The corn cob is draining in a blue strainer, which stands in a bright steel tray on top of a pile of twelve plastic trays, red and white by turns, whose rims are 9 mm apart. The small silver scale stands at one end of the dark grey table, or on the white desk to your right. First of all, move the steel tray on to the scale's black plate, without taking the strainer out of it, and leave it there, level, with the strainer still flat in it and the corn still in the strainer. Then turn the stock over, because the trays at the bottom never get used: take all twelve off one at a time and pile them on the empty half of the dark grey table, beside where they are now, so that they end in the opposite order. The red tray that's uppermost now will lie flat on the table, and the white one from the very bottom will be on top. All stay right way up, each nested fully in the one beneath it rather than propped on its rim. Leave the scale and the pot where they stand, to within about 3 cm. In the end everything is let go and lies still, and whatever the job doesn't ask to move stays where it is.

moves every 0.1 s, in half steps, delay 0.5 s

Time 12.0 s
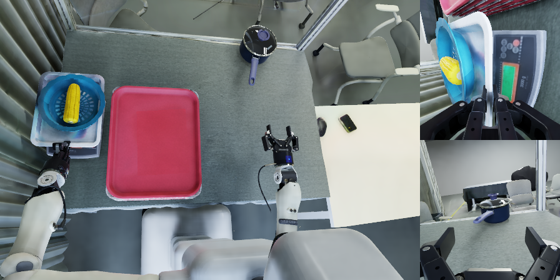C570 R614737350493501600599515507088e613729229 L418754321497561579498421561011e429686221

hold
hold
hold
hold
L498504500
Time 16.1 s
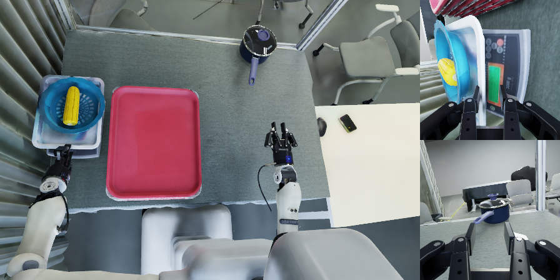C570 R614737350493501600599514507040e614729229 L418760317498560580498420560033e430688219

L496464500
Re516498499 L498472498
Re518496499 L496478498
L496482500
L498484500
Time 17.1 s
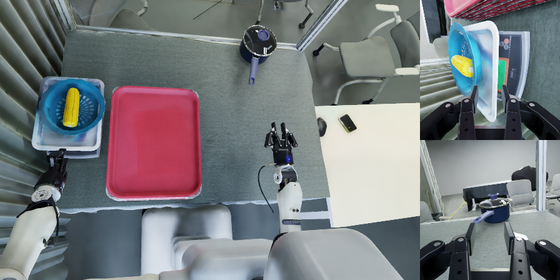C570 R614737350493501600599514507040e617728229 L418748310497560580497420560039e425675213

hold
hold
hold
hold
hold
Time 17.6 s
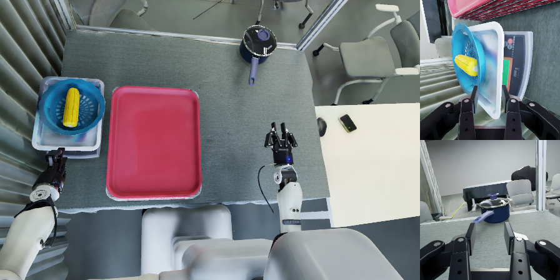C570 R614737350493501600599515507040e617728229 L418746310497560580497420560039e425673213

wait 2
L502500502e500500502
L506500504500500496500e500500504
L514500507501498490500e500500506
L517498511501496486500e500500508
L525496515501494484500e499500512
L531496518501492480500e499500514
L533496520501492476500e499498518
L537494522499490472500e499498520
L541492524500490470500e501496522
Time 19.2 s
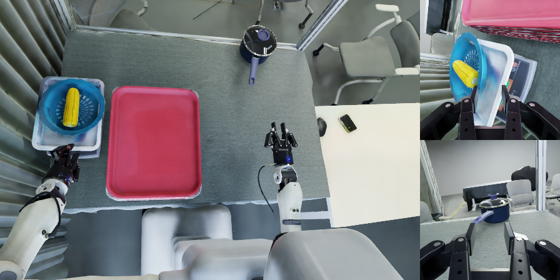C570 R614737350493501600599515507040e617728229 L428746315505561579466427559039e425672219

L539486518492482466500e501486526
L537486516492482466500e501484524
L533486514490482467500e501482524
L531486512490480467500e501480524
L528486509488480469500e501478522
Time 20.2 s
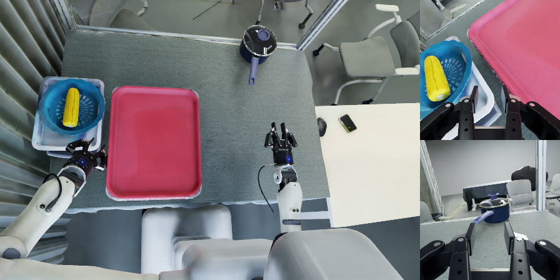C570 R614737350493501600599515507040e617728229 L447744321520566572413478544039e425666230

L510486497485480477500e501478510
L508488494487480479500e502478508
L508488492489482481500e502478506
L506488492489482483500e502480504
L504488494489484485500e502482504
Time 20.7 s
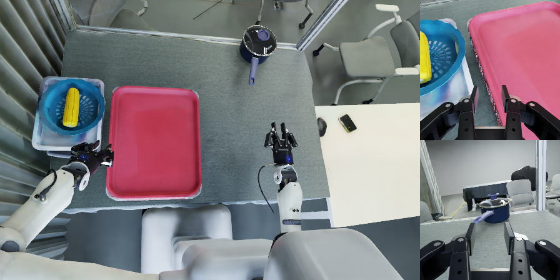C570 R614737350493501600599515507040e617728229 L452742319523571566403508525039e425660234

L502490494491486487500e502484502
L502492496493488490500e500488502
L502494496494490492500e500490502
L502496496496494494500e500492502
L500496500e500496500
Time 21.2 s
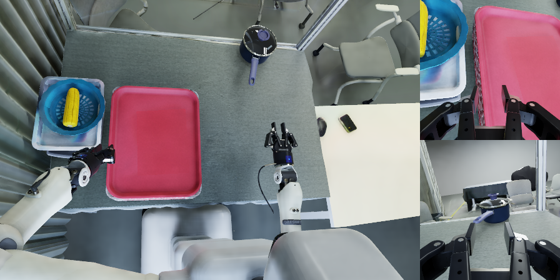C570 R614737350493501600599515507040e617728229 L454740316525575561404528505039e425655235

L500496502e500498500
hold
hold
hold
hold
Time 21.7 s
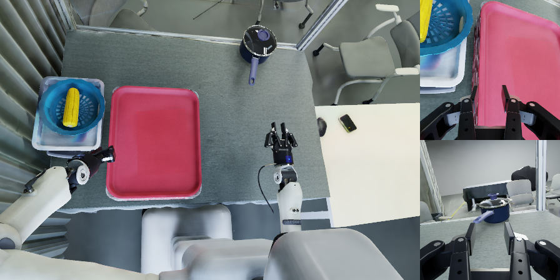C570 R614737350493501600599515507040e617728229 L455739315526577559406535496039e425653235

R496496502e500500502
R488488505504498504500e500500506
R473474513507496510500e499498512
R461462520509494515500e499498522
R447448525513490517500e497496528
R437436527515488521500e496496534
R428426528515486525500e496494538
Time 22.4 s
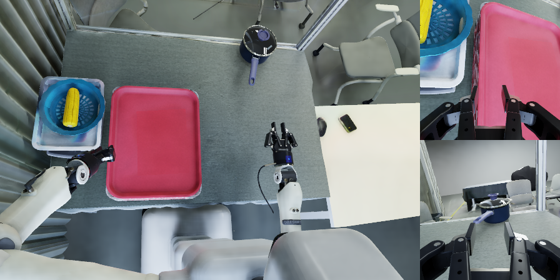C570 R613736350493500600598516507040e617728230 L454739315526577559406534497039e425653235

R418418528515484527500e496492544
R411412523517484529500e495490548
R403410519514480531500e495488550
R397410515510478533500e495484554
R395410509508476532500e493482556
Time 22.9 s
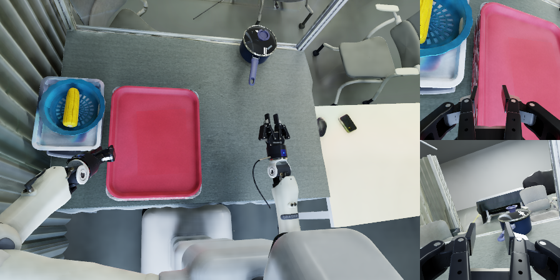C570 R599723356485488598593533518040e617727236 L454739315526577559406534497039e425652235

R390414500506472532500e493478558
R388420494502472530500e493474560
R384428488499472528500e493470562
R381438482495470524500e493466562
R379452474489468517500e493464560
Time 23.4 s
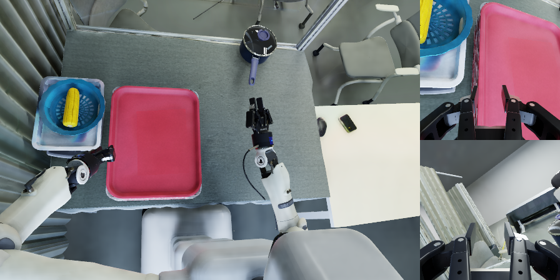C570 R574702360474472593574556538040e615724249 L454739315526577559406534497039e425652235

R384464466485468513500e493462558
R386478460483470509500e493458558
R390494454480470503500e493454556
R397510449478472495500e493452554
R409526447479474489500e495450550
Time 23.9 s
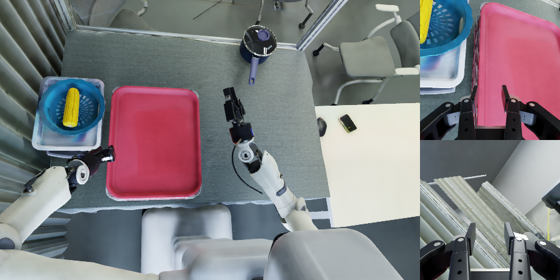C570 R544687355458470586545575548040e614716263 L454739315526577559406534497039e425652235

R421542444477476483500e495448548
R439556445475480477500e496446544
R455564446478482471500e496444542
R473574450480486467500e496444538
R490580453480490465500e496444534
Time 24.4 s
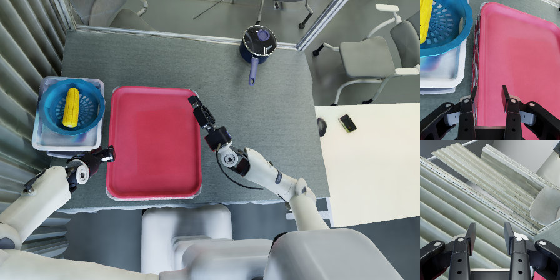C570 R516690343437488577531586540040e612705276 L454739315526577559406534497039e425652235

R506582458482492463500e496446530
R524582467484494461500e497446528
R539580474486498459500e499446524
R551572481488500459500e499450522
R557564485490500461500e499452518
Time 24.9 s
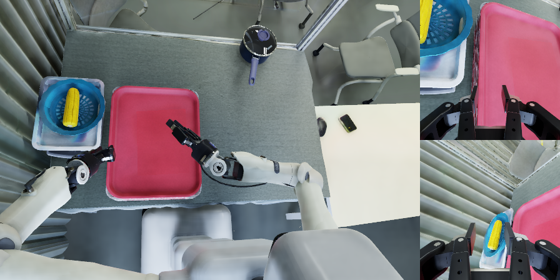C570 R506711328429525566550583523040e611692286 L454739315526577559406534497039e425652235

R565556491492502464500e499454516
R566548493494504468500e499458512
R564538497496504470500e499464510
R560532499495504472500e500468508
R554522503497504478500e500472506
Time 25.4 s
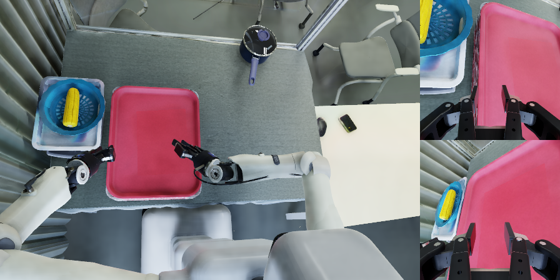C570 R517733320444559558577562512040e611680292 L454739315526577559406534497039e425652235

R544514502499504482500e500478504
R532510504499502488500e500484504
R516504501500500494500e500490502
R506498502e500494502
hold
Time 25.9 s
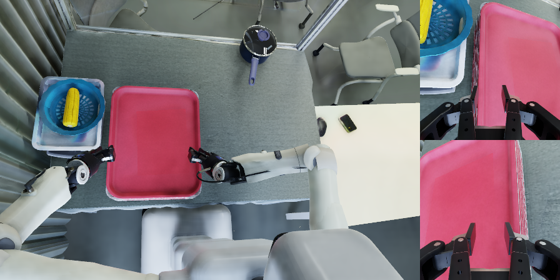C570 R534744319464575556592540506040e611672294 L454739315526577559406534497039e425652235

hold
hold
hold
hold
hold
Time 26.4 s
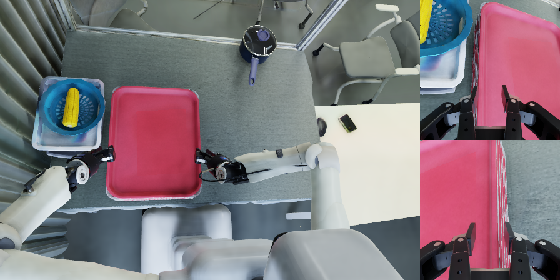C570 R538746319469577556594534504040e610669295 L454739315526577559406534497039e426653236

hold
R498516500 L500526500
R498526500 L500544500
R498530498 L502552496
R498518500e486498501 L502532496
R500514498e486494503 L502526496
R500510504 L500526498
R500512502 L500528498
R498512498 L500522498
R498512498 L502520498
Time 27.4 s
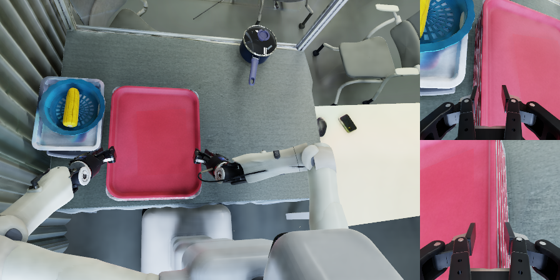C570 R538751319469577556594534504040e609671295 L455746315526576559406534497040e427655240

R498512498 L502518498
R500512498 L500518498
R500510500 L500518498
R500508500 L500514498
R500504498 L502508498
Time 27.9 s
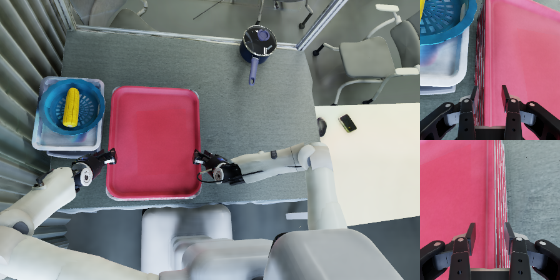C570 R537753319469577556594534505040e607671295 L454751315526576559406534497040e428658243

L502504498
L500504498
L500504498
hold
hold
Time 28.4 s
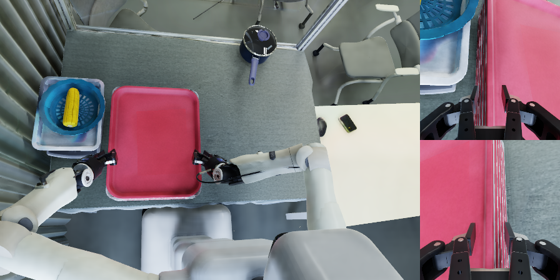C570 R537754319469577556594534504040e607672295 L454754315526576559406534497040e428659244

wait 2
R500502500 L500504500
R500506500 L500506500
R500508502 L502506500
R500508500 L500506500
R498506500 L500506500
R498506500 L500506500
R498508500 L502506500
R500508500 L500506500
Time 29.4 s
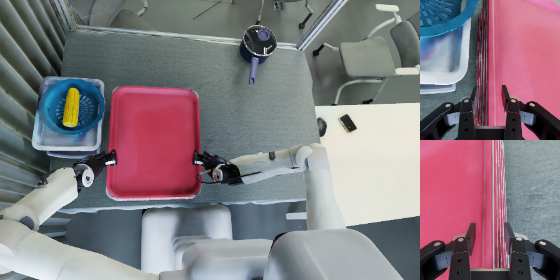C570 R537755319469577556594534504040e607673294 L454755315526577559406534497040e429660245

R500508500 L500508500
R500500500 L500500500
R500500500 L500500500
hold
hold
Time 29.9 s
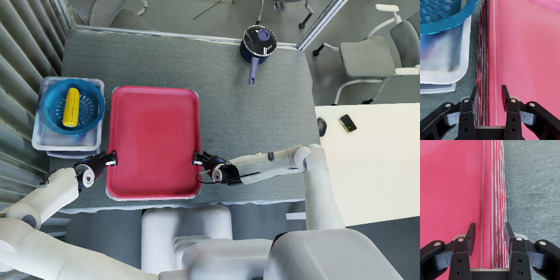C570 R537757319469577556594535505040e606674294 L454757315526577559406534497040e429661245

hold
L500502500
L500506500
L500508500
L500500500
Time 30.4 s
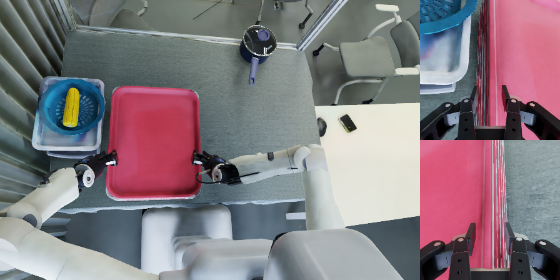C570 R537757320469577556594534505040e606674294 L454757315526576559406535497040e429661246

L500500500
L500498500
hold
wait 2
R504476496500500500490 L498474496502500500489
R508450494500500500490 L495450490500498500489
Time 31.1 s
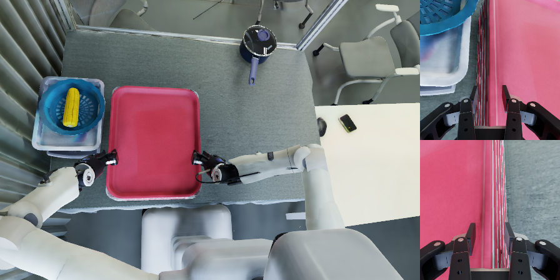C570 R537757320469577556594534505040e606674294 L454757316526576559406535497041e429661246

R504460502502500502494 L492462496502498500493
R500484506 L498484504
hold
hold
hold
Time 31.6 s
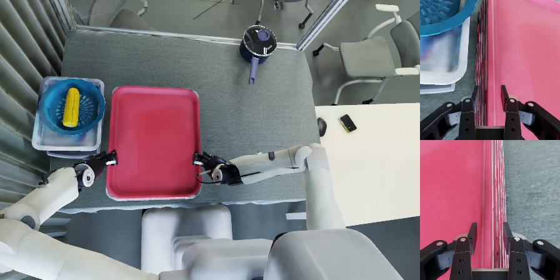C570 R538753318470578555594534504032e607672295 L454753314526577558406534496032e428659244

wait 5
R500502500 L500504500
R500506500 L500508500
R500512500500500500491 L500514498498500500491
R500518498500500498491 L500516498498500500492
R500514496498500498473 L500512500498500500473
R500506496498500500477 L500506498498500500476
R502504498500500500490 L500504498500500500489
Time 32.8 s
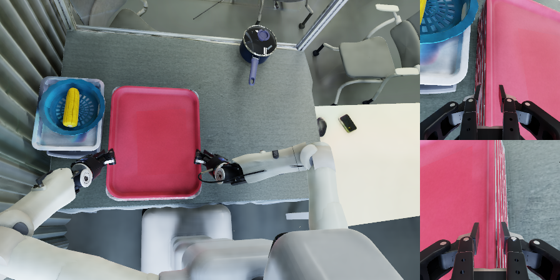C570 R538751319469576556594535505031e608670295 L454751315526576560406535496031e427658242

R502504498500500500492 L500504498500500500492
R500504498500500500492 L500504498498500500492
R500504498500500500492 L500504498498500500492
R502496498 L500496498
R502488498 L500488498
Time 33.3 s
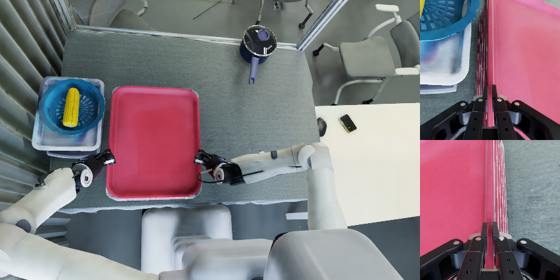C570 R538753319469577556594535504009e608671295 L454753315526576560406534496009e428658243

R500472500 L500472500
R500458504 L500458502
R500470506e498472506 L498470506
R498488506e494484504 L498486506
R498496502 L500496504
R500498502 L500498502
